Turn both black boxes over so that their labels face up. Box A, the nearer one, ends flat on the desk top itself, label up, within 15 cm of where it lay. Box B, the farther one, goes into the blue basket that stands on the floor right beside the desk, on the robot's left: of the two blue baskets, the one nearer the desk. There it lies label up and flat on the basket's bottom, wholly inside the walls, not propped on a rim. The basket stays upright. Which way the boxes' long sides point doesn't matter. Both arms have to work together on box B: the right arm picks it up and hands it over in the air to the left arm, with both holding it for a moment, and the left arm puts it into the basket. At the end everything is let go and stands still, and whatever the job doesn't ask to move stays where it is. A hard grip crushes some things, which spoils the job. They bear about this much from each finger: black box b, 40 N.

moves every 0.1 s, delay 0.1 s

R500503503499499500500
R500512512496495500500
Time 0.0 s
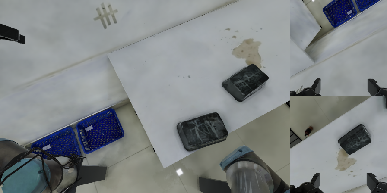C567 R625589316505587550401500510088 L398593337506588547401501511087

R498527526491489500500
R494545542485482500500
R485565558480475499500
R473584571476469498500
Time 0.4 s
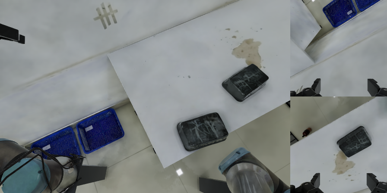C567 R624596323500591542400500500088 L398593337506588547401501511087

R457602578473464495500
R462583562479471496500
R450591560479470494500
R441595555479470493500
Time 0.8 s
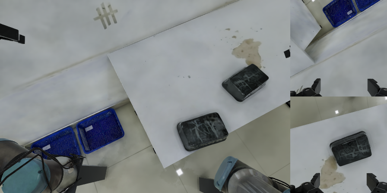C567 R616618340494597522404500474088 L398593337506588547401501511087

R433600550479469492500
R446579537484476493500
R449571529487479493500
R460553520491484495500
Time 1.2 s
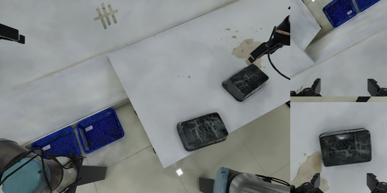C567 R602639351497600505412500452088 L398593337506588547401501511087

R472536513494489496500
R483522508496493498500
R491511504498496499500
R496505503
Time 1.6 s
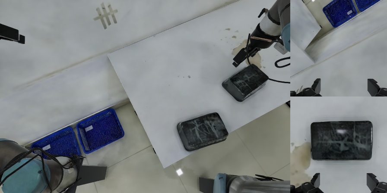C567 R595648354500600500417500445088 L398593337506588547401501511087

R498502502
hold
hold
hold
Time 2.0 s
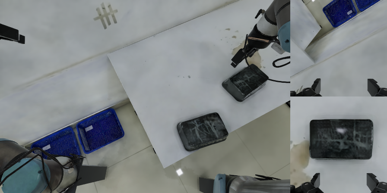C567 R595648354500600500417500444088 L398593337506588547401501511087

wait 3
R500506500
R500511500
R500517501
R499522500
R499524500500499500500
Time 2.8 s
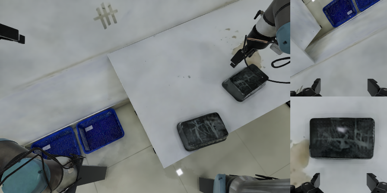C567 R595651355500600500417500444088 L398593337506588547401501511087

R499525500
R499525500
R499525500
R499525499
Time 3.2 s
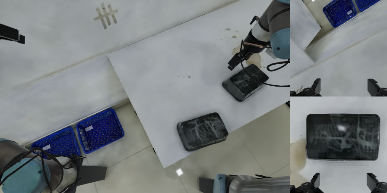C567 R595656355500600501418500443088 L398593337506588547401501511087

R499525499
R500525499
R500525499
R501524496
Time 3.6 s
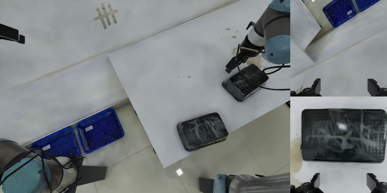C567 R595662355500600501418500443088 L398593337506588547401501511087

R503523494
R506518489
R509513486
R511508482499498500500
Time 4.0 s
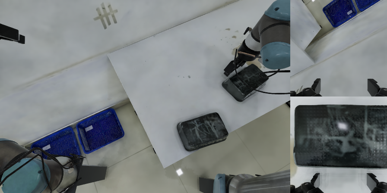C567 R595667354500600500418500443088 L398593337506588547401501511087

R511504480499496500500
R511501479500495500500
R511500479500493500500
R511500479500493500500
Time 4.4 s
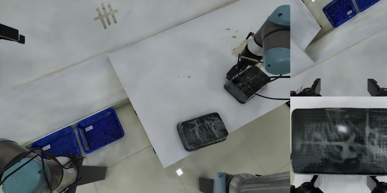C567 R598668349500600500420500440088 L398593337506588547401501511087

R511500478500492500500
R511500478500492500500
R511500478500492500500
R512500479500492500500
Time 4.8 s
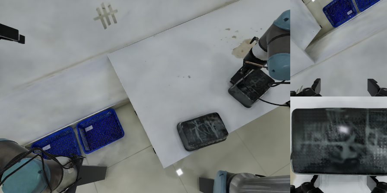C567 R601668344500600500424500435088 L398593337506588547401501511087

R512500479500493500500
R513500479500493500500
R513500479500493500500
R513500480500492500500
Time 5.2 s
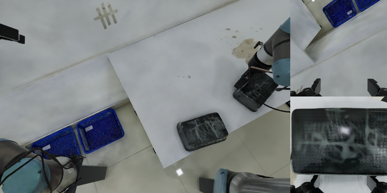C567 R604668339500600500428500431088 L398593337506588547401501511087

R513501480500492500500
R514501480500492500500
R514501480500492500500
R514500480500492500500
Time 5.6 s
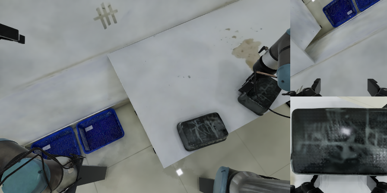C567 R607668335500600500433500426088 L398593337506588547401501511087

R515500481500492500500
R515500481500492500500
R515500481500492500500
R515500481500492500500
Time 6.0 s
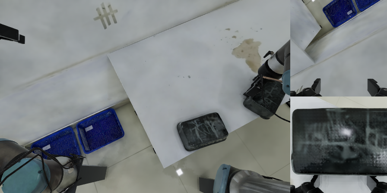C567 R611668331500600500438500421088 L398593337506588547401501511087

R515501481500492500500
R516501482500492500500
R516501482499493500500
R512495487499494500500
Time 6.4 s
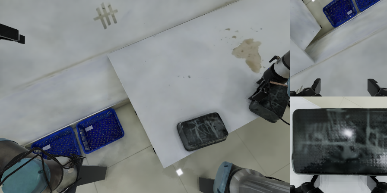C567 R614668326500600500444500417088 L398593337506588547401501511087

R507488491499496500500
R503483494
R500479497
R499477499
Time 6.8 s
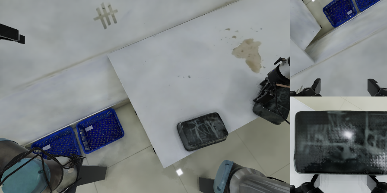C567 R616665324500600500446500416088 L398593337506588547401501511087

R499476500
R498475501
R498475501
R498475501
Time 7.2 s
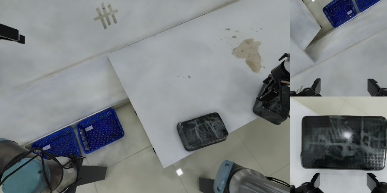C567 R616660325500600500447500415088 L398593337506588547401501511087

R498475501
R498481500
R498487500
R499492500
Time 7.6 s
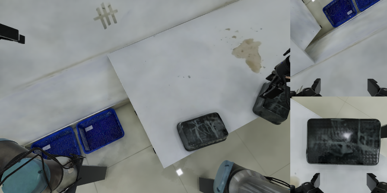C567 R615654325500600500447500415088 L398593337506588547401501511087

R499496499
R500498499
hold
hold
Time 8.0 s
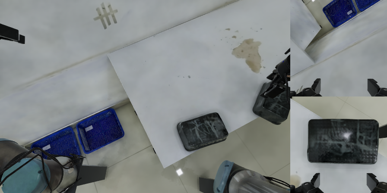C567 R615653325500600500447500415088 L398593337506588547401501511087

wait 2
R503498496
R507497492
R510495488
R512495485
R512495483501502502500
R513495483502505504500
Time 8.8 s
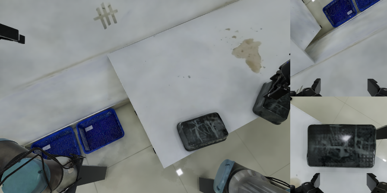C567 R618652322500600500446500416088 L398593337506588547401501511087

R512495484505510509500
R511495485507515513500
R510495486509518517500
R509495486509521519500
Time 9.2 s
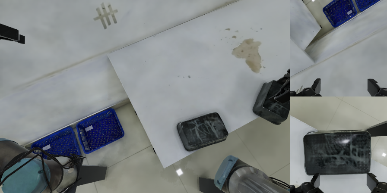C567 R621650318493600504439499421088 L398593337506588547401501511087

R509495487509522521500
R509495487508522522500
R509496487507522523500
R509496487507522524500
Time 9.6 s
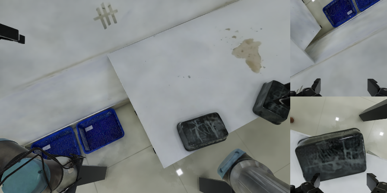C567 R623649315477596514426492433088 L398593337506588547401501511087

R509497487506522525500
R510497487505522525500
R510498487504521525500
R510499487503520526500
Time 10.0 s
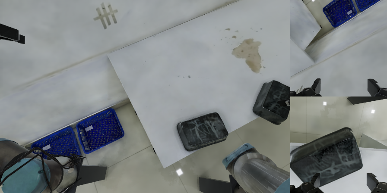C567 R626648311461589524418479447088 L398593337506588547401501511087

R510501487502520526500
R510502487501519527500
R510503488501519528500
R509504488500518528500
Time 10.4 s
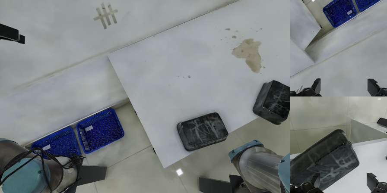C567 R628648308448579533417461460088 L398593337506588547401501511087

R509506488499517529500
R509507488499516529500
R509508489498515530500
R509509489498515530500
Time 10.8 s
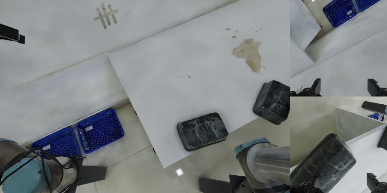C567 R630650305436565540424442472088 L398593337506588547401501511087

R509510490497514530500
R508511491496513530500
R508511491496512531500
R507512492495510531500
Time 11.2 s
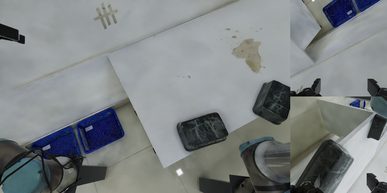C567 R632652303426549547438423482088 L398593337506588547401501511087

R507513492495509531500
R507513492494508532500
R507513492494507532500
R507513492493507532500
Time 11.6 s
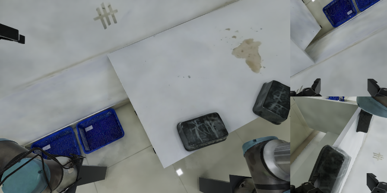C567 R634655301419530551459409490088 L398593337506588547401501511087

R507514492493505532500
R506514493493504532500
R502515495494503528500
R498514497495502524500
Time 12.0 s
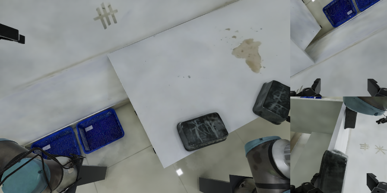C567 R635658299416512553484401497088 L398593337506588547401501511087

R496512499496501518500
R494509502498501512500
R492506504499500507500
R491504505499500504500
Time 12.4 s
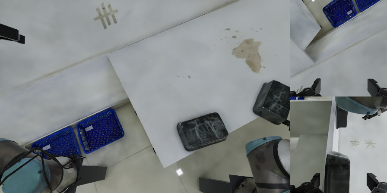C567 R634661299416501554498400500088 L398593337506588547401501511087

R490503505
R490502505
R491502505
R491501505
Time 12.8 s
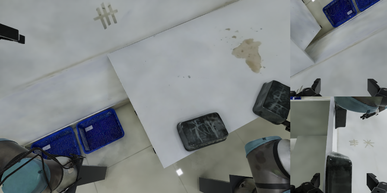C567 R632661300416500554500400500088 L398593337506588547401501511087

R492501505
R493501505
R493501504
R494501504
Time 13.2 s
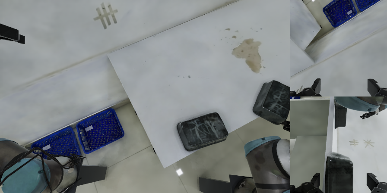C567 R631661301416500554500400500088 L398593337506588547401501511087

R495500503
R495500503
R496500503
R496500503
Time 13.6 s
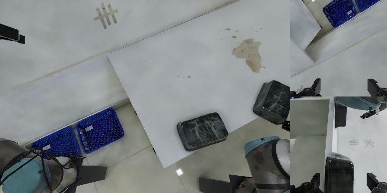C567 R629661302416500554500400500088 L398593337506588547401501511087

R496501503
R495501503
R495501502
R495501502
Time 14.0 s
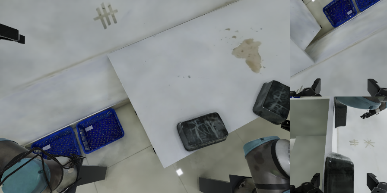C567 R629661302416500554500400500088 L398593337506588547401501511087

R496500502
R496500503
R496500503
R496501502
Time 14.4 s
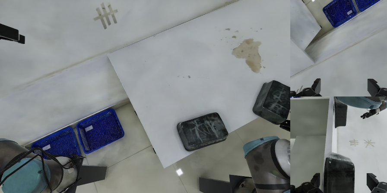C567 R628661303416500554500400500088 L398593337506588547401501511087

R497501502
R498501501
hold
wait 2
R499500500500500500460
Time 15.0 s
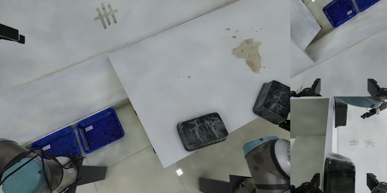C567 R627661303416500554500400500088 L398593337506588547401501511087

R499500500500500500460
R500499500500500500460
hold
R500499500500500500460
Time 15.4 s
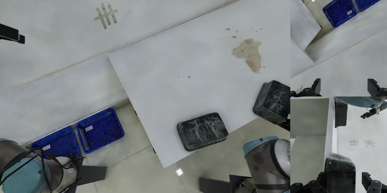C567 R627661303416500554500400500057 L398593337506588547401501511087

R500499500500500500460
R500499500500500500460
R500499500500500500460
R500493500500500500460
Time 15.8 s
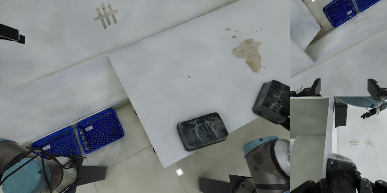C567 R627661303416500554500400500045 L398593337506588547401501511087

R500488500500500500460
R501483500500500500460
R501480500
R501478500
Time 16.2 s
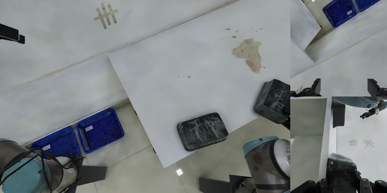C567 R627658303416500554500400500044 L398593337506588547401501511087

R500477500
R500476500
R500476500
R500482500
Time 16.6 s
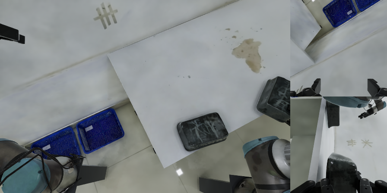C567 R627653303416500554500400500044 L398593337506588547401501511087

R501488500
R501493500
R501497500
hold
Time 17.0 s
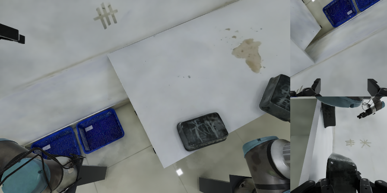C567 R627650303416500554500400500044 L398593337506588547401501511087

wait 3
R495498501500498501490
R480491503497493505490
R459481505493485511490
R435469505488475518490
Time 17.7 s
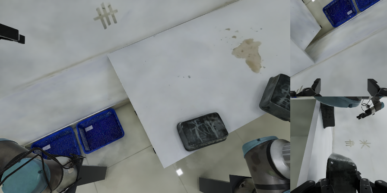C567 R625648304414499551502400502044 L398593337506588547401501511087

R414458502483466523490
R399447496478458526490
R391440488473453528490
R391435480470450527490
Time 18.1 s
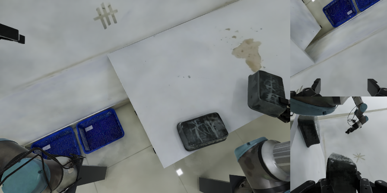C567 R604638304404487525518404519044 L398593337506588547401501511087

R397435474469449524490
R409438471470452520490
R426447472474458516490
R446459477480468511490
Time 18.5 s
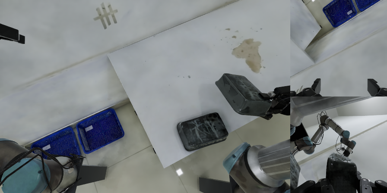C567 R579622298405470491522417551044 L398593337506588547401501511087

R466473484486479507490
R481485490492488504490
R491492495495494502490
R496497498498497501490
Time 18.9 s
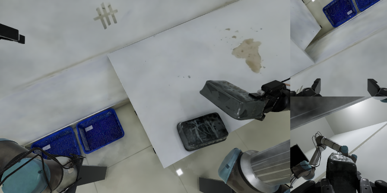C567 R571616295410463479517424563044 L398593337506588547401501511087

R498499499
hold
hold
hold
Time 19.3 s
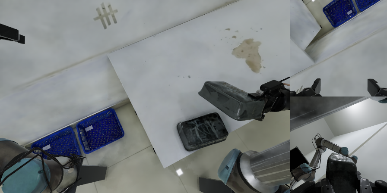C567 R571616294410462478516424563044 L398593337506588547401501511087

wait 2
L502500502500501500500
L510501507501504500500
L521502515503508501500
L537503524505514501500
L553505532507520502500
L570506538509526502500
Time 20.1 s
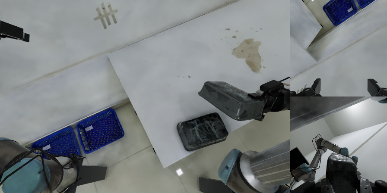C567 R571616294410462478516425564044 L403593341509587549402500518087

L588508542512531503500
L604510542514536503500
L619512538516540503500
L632514531519543503500
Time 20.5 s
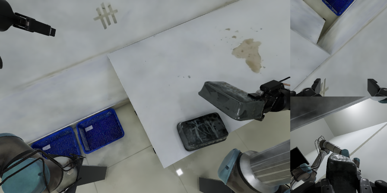C567 R571616294410462478516424563044 L425595352521582553410495543087

L605512520515534502500
L612513512516535502500
L620514502518537502500
L635517491521542502500
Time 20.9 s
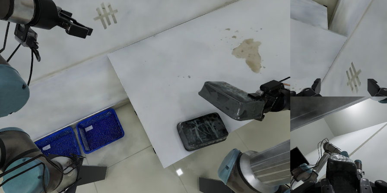C567 R571616294410462478516424563044 L453597357537575555428486568087

L609514489517534501500
L616515478519536501500
L619516465521538500500
L628518451524541499500
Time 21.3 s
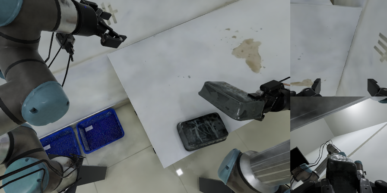C567 R571616294410462478516424563044 L482601354553567553452473583087

L601515457520533499500
L601516446521534498500
L598517437522534497500
L600518425523536496500
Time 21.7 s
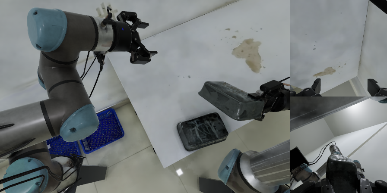C567 R571616294410462478516424563044 L508605342569557545477457588087

L597518415525537495500
L589518409525535494500
L578516408524533494500
L565515411522530493500
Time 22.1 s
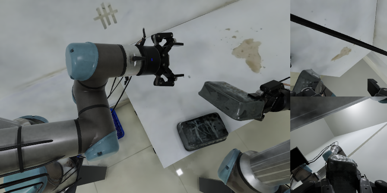C567 R571616294410462478516424563044 L531609322583545533501440580087

L552513419519526493500
L541511429516522494500
L530509442513517495500
L520507458509512496500
